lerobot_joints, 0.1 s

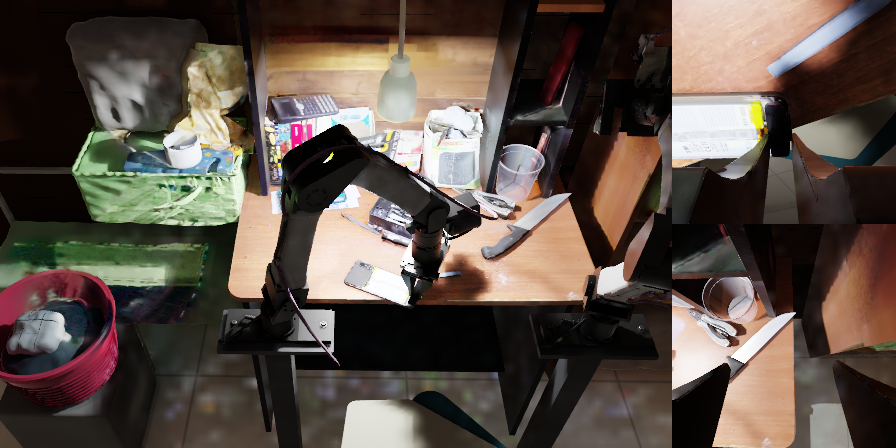R joints -16 58 74 -51 -15 -8, 274 -348 314, 84 3 -55, 1 -100 -3, 87. L joints -70 102 59 -41 -6 -44, 96 30 22, 13 -7 -99, -43 -90 0, 18. Camera -697 184 1033, 70 1 -72, 2 -100 0
{"right_j1.pos": -15.7, "right_j2.pos": 57.6, "right_j3.pos": 73.8, "right_j4.pos": -50.8, "right_j5.pos": -14.6, "right_j6.pos": -8.0, "right_grip.pos": 100, "left_j1.pos": -69.7, "left_j2.pos": 101.6, "left_j3.pos": 59.4, "left_j4.pos": -41.5, "left_j5.pos": -5.6, "left_j6.pos": -43.6, "left_grip.pos": 20}

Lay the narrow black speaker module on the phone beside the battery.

{"right_j1.pos": -15.7, "right_j2.pos": 57.6, "right_j3.pos": 73.8, "right_j4.pos": -50.8, "right_j5.pos": -14.6, "right_j6.pos": -8.0, "right_grip.pos": 100, "left_j1.pos": -69.7, "left_j2.pos": 101.8, "left_j3.pos": 59.3, "left_j4.pos": -41.6, "left_j5.pos": -5.6, "left_j6.pos": -42.6, "left_grip.pos": 35}
